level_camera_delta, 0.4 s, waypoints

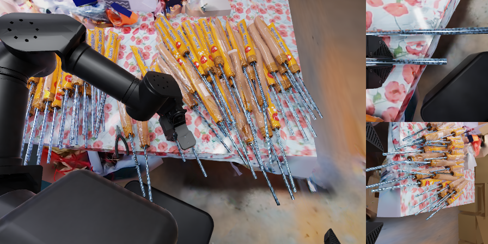R 393 514 -52, 2 59 81, 100 1 -4, 108. L -36 733 246, 0 100 0, -92 0 -40, 11. Camera 753, 0 92 39, 100 0 0

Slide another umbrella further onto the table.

L508500516500496500489
